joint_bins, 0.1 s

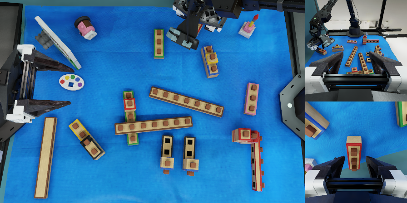R joints -31 21 9 -17 60 -84, 270 -135 39, 22 -13 -97, 48 88 0, 52. L joints -1 -54 70 0 -12 -1, -9 189 258, -2 -100 -5, -100 2 0, 63. Camera -163 15 770, 23 -1 -97, 0 -100 1

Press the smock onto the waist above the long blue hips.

128 129 129 128 126 128 208 128 128 128 128 128 128 255
